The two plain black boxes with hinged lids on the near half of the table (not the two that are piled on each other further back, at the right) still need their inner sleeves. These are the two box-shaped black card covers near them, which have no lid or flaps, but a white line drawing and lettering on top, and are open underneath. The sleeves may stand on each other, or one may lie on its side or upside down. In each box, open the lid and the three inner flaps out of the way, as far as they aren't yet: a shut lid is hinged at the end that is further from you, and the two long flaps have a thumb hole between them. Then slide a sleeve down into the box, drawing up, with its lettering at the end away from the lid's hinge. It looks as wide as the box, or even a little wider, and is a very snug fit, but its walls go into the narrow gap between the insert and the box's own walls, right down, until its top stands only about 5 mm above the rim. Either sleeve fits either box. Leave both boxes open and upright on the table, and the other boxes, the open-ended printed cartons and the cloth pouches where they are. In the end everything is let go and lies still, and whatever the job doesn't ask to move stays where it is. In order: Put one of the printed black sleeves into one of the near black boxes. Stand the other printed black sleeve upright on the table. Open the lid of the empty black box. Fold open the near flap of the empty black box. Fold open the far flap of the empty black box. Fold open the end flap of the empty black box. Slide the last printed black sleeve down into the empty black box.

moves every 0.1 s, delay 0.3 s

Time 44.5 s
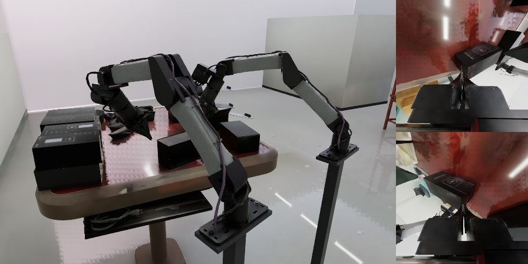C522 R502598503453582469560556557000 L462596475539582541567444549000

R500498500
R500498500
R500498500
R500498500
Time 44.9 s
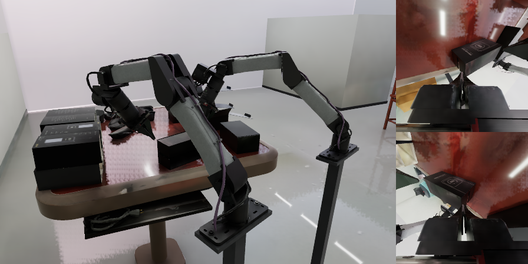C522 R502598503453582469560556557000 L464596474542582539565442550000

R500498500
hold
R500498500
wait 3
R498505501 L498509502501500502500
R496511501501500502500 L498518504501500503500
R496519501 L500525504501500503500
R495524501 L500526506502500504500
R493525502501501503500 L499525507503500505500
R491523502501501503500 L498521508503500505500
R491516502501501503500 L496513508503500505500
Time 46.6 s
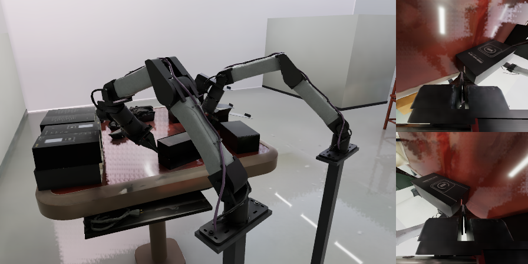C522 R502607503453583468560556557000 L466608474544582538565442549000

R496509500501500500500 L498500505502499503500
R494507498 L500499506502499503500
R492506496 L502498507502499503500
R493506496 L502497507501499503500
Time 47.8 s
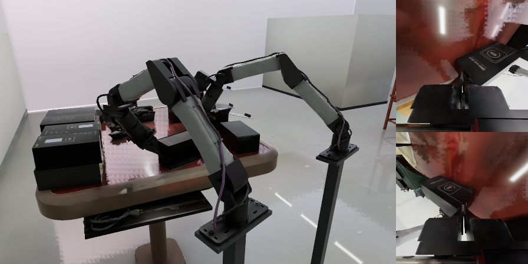C522 R499604503449581469558558557000 L469613476544582537565442549000

R496525493500500496500 L502491506503499503500
R495525493500500496500 L502491506503499503500
R496522492499499497500 L502491506503499502500
R496516493 L503492506
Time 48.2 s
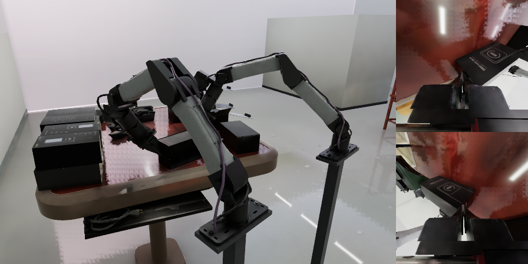C522 R499605503450582470560557557000 L469613476543582537565443550000

R496507494 L505494505
R495499495 L505497504
R495495496500499503500 L505499503
R495495496499499503500 L505499503
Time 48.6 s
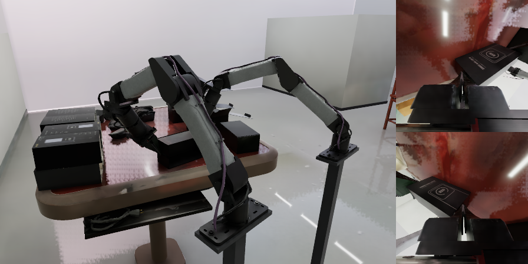C522 R500612503455584470563554556000 L468611477540583538567445550000

R495495496 L505499503
R495495496 L505499503
R495495496 L505499503
R495496496 L505499503
R495496497 L505499503
R495496497 L505498503
R495496497 L504498503
R496496497 L504498503
R496496497 L504498503
R495496497 L504498503
R496491495501499503500 L503495503503500499500
R496486494502499505500 L501491504505499501500
R491480495505499508500 L500485505508499502500
R485473496507498512500 L500478507511499503500
R481465498511498516500 L495472509514499506500
R477456499514497520500 L492470510517498508500
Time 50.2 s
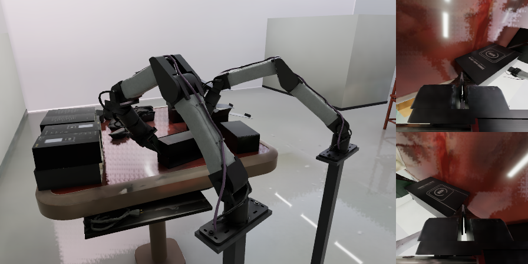C522 R499612503455584471563553557000 L468611477538584540568446549000

R473449500516496524500 L487473511519498511500
R471443499517496526500 L484476511521498513500
R471441499518495528500 L480480511521498514500
R470440497518494528500 L477482512521498515500
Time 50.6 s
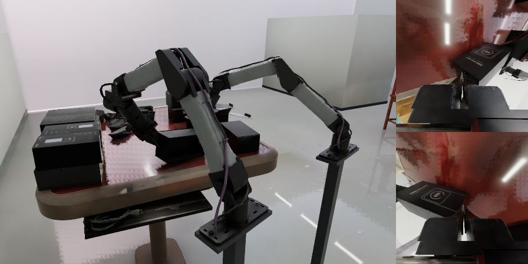C522 R496612505451585481560549563000 L467602478530581550572446544000

R471440496517494528500 L477483512521499516500
R471439495517494528500 L476483512521499517500
R472441494516493528500 L476483512520499517500
R473441492515493528500 L475483512519499517500
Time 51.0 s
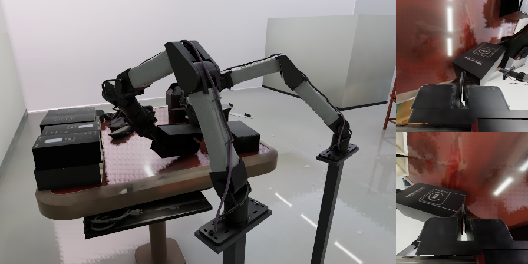C522 R490608507439579494552545572000 L463597478519575564578449537000

R474444491514492527500 L476484512518499517500
R476445489514492526500 L476485512518498517500
R478447488513492525500 L477486511517498516500
R480448487512492524500 L476487511516498516500
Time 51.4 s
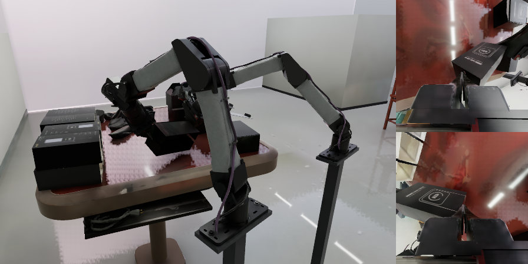C522 R485604510429570504544541580000 L459594479509567574584455531000

R481452486511492523500 L477486512515499516500
R482456485510492522500 L477486512515499516500
R483462484509491520500 L477486511514498516500
R483467483509491519500 L477486510514498516500
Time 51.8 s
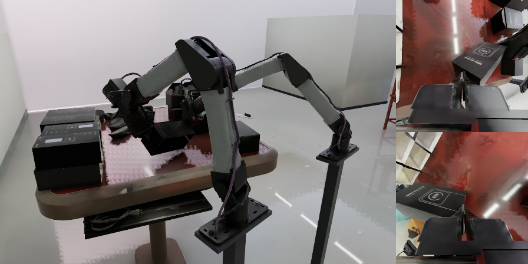C522 R480603513421561510538535585000 L456594480501559581588460528000

R483467481509491518500 L477486509514498516500
R484469481509491518500 L477487509514498516500
R485473480508491517500 L478491509513498515500
R486478479508491516500 L479495509512498514500
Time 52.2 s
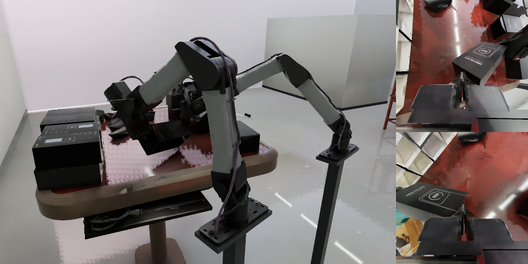C522 R476601515415551514534531589000 L453594481495551586591466525000

R486480479507491516500 L479495509511498513500
R486483479507491515500 L479496508511498513500
R487488480507492514500 L479498507510497513500
R488494482508492512500 L479502505510497512500
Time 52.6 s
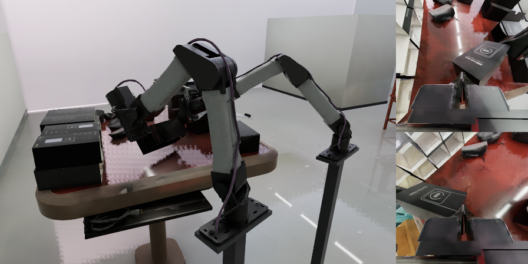C522 R473598516410541517529526592000 L450594482490542590593473524000

R490496483507493511500 L478503505509496511500
R492495485507493510500 L478501505508496511500
R494494486506494509500 L479499504507496511500
R495494487506494508500 L479499503506495510500
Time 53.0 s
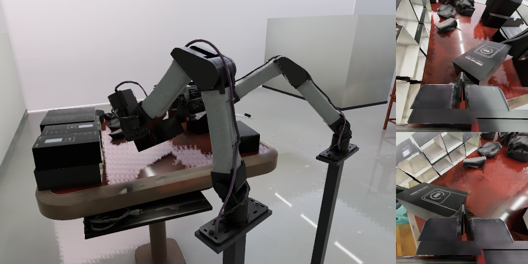C522 R469596517407531518525521594000 L447593483485534593595479523000

R495498489506494506500 L479502502506495509500
R497502489505495504500 L480505501505494508500
R498504488503495503500 L482506500503495506500
R500504488502495502500 L483503500502495506500
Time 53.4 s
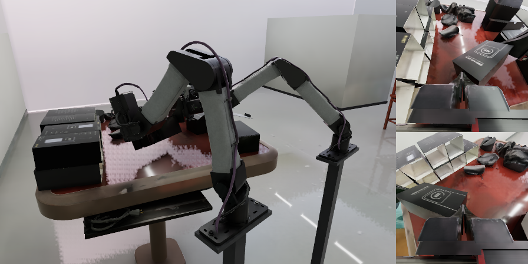C522 R467593518404523519523517596000 L445591484482527594596484523000

R500503487501495501500 L483502500502495505500
R501503487501495501500 L484503500501495505500
R501504487500495500500 L484503500501495504500
R502506487500495500500 L485503499501495504500
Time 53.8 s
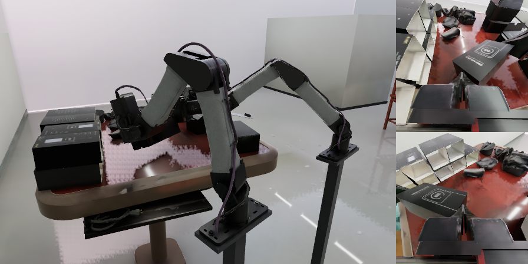C522 R466593519404520519522515596000 L444592484481525595596485523000

R502506488500496499500 L487499499501496504500
R501505490500496499500 L489496499501496504500
R501502495 L493495500501498503500
L497496501
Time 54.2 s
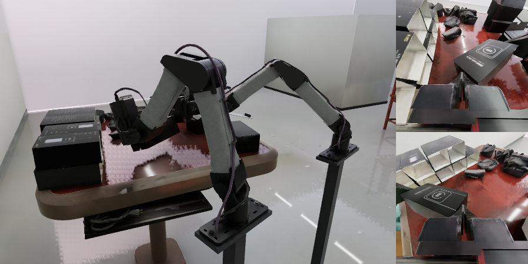C522 R466594517403519517520515597000 L442594484479525594596486525000

L500498501
R501499503 L501498501
R500499503 L501498501
R500499503 L501498501
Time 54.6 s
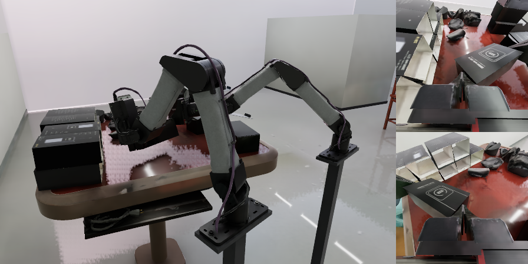C522 R466595515403519515518515597000 L440593484475524594595489528000

R501499503 L501498501
R500499503 L501498501
R500499503 L501498501
R500499502 L501498501
R500499502 L501498501
R500499502
R500499502
R500499502
R500499502
R500506499 L502507500
R500514496500499500500 L503513499
R500518497 L503519499
R499522497 L503523499
R499526497 L503525498
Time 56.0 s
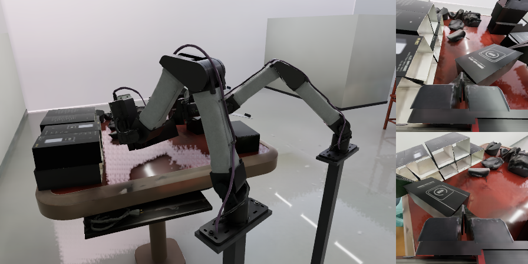C522 R466595515403519514517515597000 L440593484475524594595489528000

R499527497 L504526497
R500524495 L506524495500501499500
R501522494 L507522494
R504511492500500502500 L509514492
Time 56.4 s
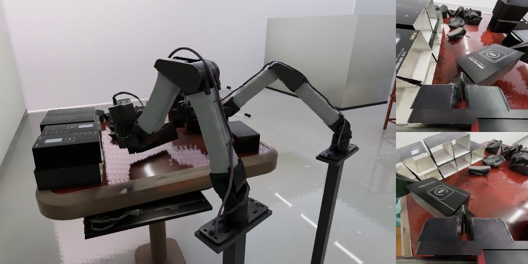C522 R466599514403520514517515597000 L439598484476524594596489527000

R505503490 L510508491501500501500
R505497489500500503500 L510504490
R506497488 L510503490
R507498488 L510504489
